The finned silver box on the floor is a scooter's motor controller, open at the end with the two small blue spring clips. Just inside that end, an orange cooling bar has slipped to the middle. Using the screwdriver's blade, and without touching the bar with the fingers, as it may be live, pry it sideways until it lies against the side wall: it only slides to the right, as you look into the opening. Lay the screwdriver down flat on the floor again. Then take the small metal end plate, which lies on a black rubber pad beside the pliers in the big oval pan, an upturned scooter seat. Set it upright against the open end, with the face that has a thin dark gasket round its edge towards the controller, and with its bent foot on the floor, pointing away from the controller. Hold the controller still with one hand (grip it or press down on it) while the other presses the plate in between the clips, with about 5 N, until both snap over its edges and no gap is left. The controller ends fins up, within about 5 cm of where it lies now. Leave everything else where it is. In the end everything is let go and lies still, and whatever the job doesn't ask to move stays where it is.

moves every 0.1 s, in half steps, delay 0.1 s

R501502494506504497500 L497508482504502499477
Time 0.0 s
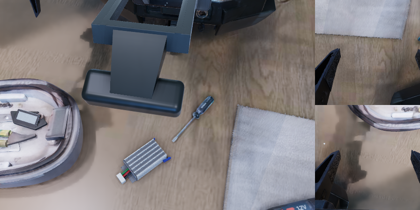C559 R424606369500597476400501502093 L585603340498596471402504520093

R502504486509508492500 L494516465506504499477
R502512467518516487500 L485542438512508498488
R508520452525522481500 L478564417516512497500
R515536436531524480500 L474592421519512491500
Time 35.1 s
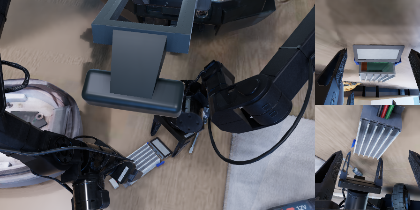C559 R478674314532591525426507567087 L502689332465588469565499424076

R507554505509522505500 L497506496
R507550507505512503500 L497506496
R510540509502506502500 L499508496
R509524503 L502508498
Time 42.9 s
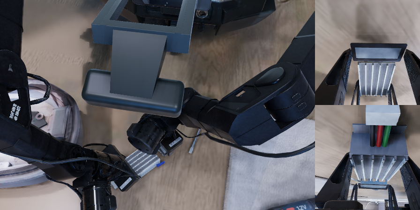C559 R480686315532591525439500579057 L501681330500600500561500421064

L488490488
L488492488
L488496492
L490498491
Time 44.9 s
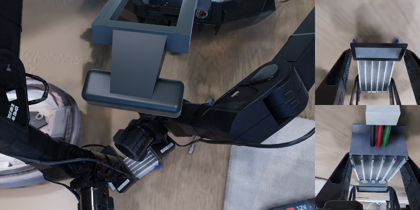C559 R479686314532592525440500580057 L497680327504600501559499419064

R508500509 L482496487497496507500
R510500509 L481496485497496507500
R509500507 L482496487497496507500
R510500509 L484496489497496507500
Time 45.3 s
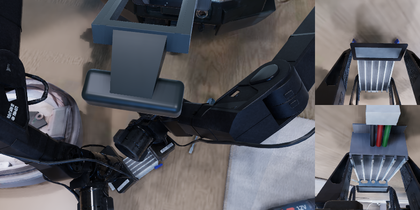C559 R479686314532592524440500580057 L497680326504600501559499419064

R510500509 L484496489497496507500
R510500509 L484496489497496507500
R510500509 L484496489499496506500
R510500509 L484496489499496506500
R510500509 L484496489497496507500
R510500509 L486498490497496507500
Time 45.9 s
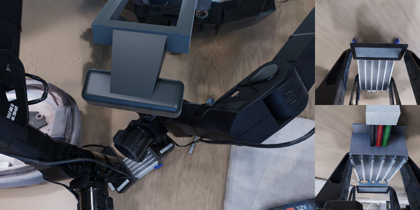C559 R479686314532592524440500580057 L497680326503600501559499419064

R510500509 L486498490497496507500
R510500509 L486498490499496504500
R510500509 L486496490499496504500
R510500509 L486496490497496507500
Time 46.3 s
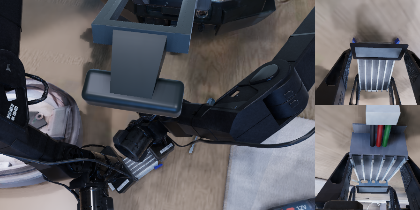C559 R479686314532592524440500580057 L497680326503600501559499419064

R510500509 L486498490497496507500
R510500509 L486498490499496504500
R512500508 L486496490499496504500
R512500508 L486496490497496505500
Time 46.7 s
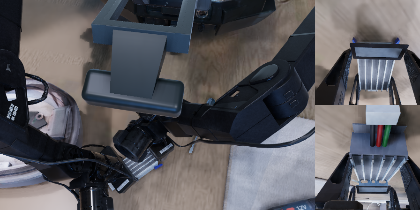C559 R479686314532592524440500580057 L497680326503600501559499419064

R510500509 L488498490497496505500
R510500510 L488498490497496505500
R510500509 L488498492499496504500
R512500508 L488498492499496504500
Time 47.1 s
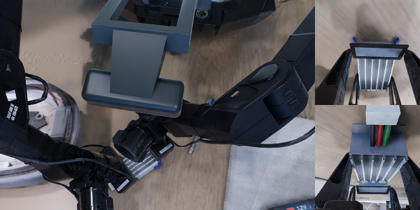C559 R479686314532592524440500580057 L496680326503600501559499420064

R512500508 L488498492499496504500
R512500508 L488498492497496505500
R512500510 L488498492
R512500510 L490498491
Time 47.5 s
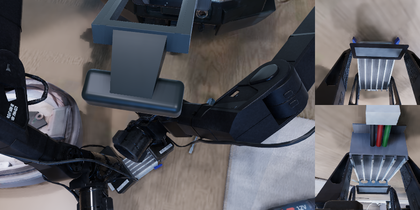C559 R479686314532592524440500580057 L496680326503600501560499420064

R512500510 L490498491
R512500510 L490498491
R512500510 L491498493
R512500510 L490498491
R512500510 L491498493
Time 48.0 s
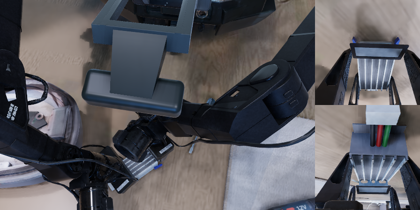C559 R479686314532592524440500580057 L496680326503600501560499420064

R512500510 L488496492
R512500510 L486496490
R512500510 L484496489
R512500510 L482494487
R512500510 L481494485499496504500
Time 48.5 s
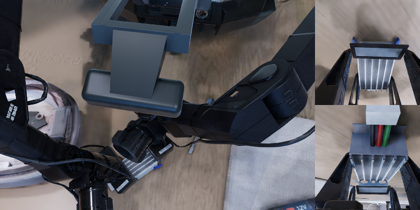C559 R478686313531592524440500580057 L496680326503600501560499420064

R514500512 L479494485499496504500
R515500514 L479496485497496507500
R517500513 L479496485497496507500
R517500515 L481496485497496507500
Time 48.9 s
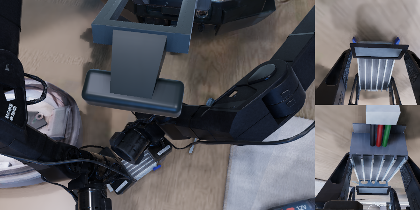C559 R478686313531592523440500580057 L495680325504600501559499419064

R517500515503496495490 L482496487497496507500
R519500515503496495490 L482496489497496507508
R519500517503496495490 L484496489497496505500
R519500517503498495490 L486496490497496505500
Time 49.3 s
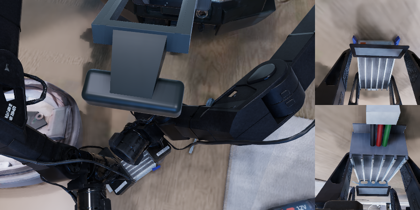C559 R477686312530592523440500580057 L494679324502600501560500420064

R519500517503498495490 L495498497
R519500517503498495490
R519500517503496495490 L502502502
R519500517503496495490 L502500502
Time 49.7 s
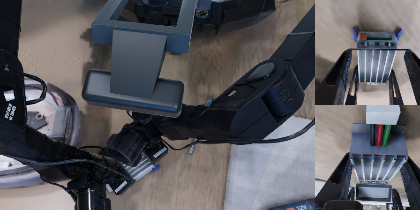C559 R477686312530592523440500580057 L492679323500600500561500421064

R519500517503498495490 L503502504
R519500517503498495490 L505502503
R519500517503498495490 L505502503
R519500517503496495490 L502502502
R519500517503496495490 L502502502
R519500517503498495490 L502502502
R519500517503498495490
R519500517503498495490 L500502500
R519500517505496495490 L495502497
R519500517505496495490 L493502495
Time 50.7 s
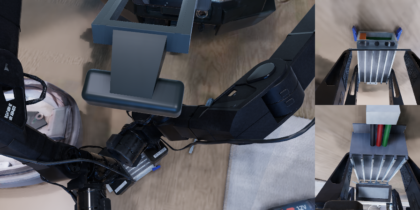C559 R477686312530592523440500580057 L492679323500600500561500421064

R519500517503498495490 L493504493
R519500517 L490504491
R519500517503498495490 L491504493
R519500517503496495490 L493502495
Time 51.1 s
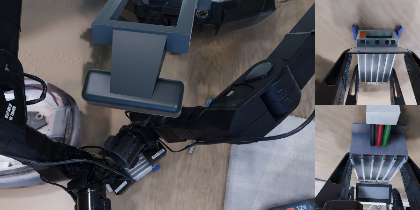C559 R477686312530592523440500580057 L491679322501600500560500420064

R519500517503496495490 L495502497
R519500517503498495490
R519500517503498495490
R519500517503498495490
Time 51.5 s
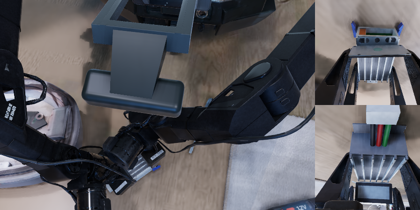C559 R477686312531592523440500580057 L490679321500600499561500421064

R519500517503496495490
R519500517503496495490
R519500517503498495490
R519500517503498495490
R519500517503498495490
R519500517503496495490
R519500517503496495490
R519500517503498495490 L503502504
R519500517505498495490 L503502504
R519500517505496495490 L503504504
R519500517503496495490 L505506503
R519500517 L507506505
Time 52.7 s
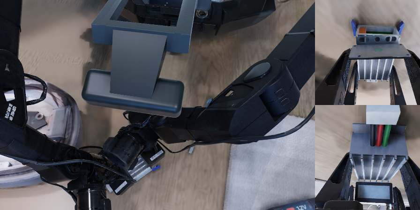C559 R477686312531592523440500580057 L490679321499600499561500421064

R519500517 L507508505
R519500517 L507504505
R519500517 L503500504
R517500517
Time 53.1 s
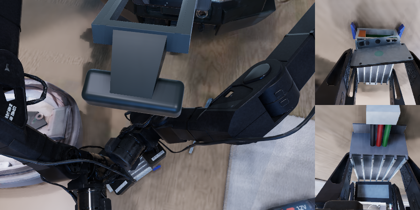C559 R478686313531592523440500580057 L491680321499600499562500421062

R517500517
R517500517
R517500517
R517500515
R517500515
R517500515
R517500515
R517500515
R517500515
R517500515
R517500515 L500500500500500500516
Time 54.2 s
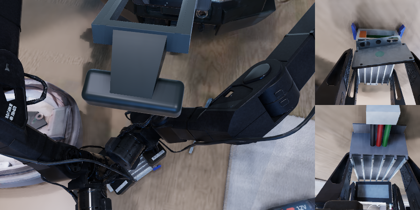C559 R478686313531592523440500580057 L491680322500600499561500421062

R517500515 L500500500500500500516
R517500515 L500500500500500500509
R517500515
R517500515
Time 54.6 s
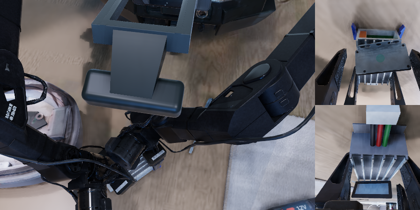C559 R478686313531592523440500580057 L491680322500600499561500421077

R517500515
R517500515
R517500515
R517500515
R517500515 L502498502495496507500
R517500515 L502496502490490512500
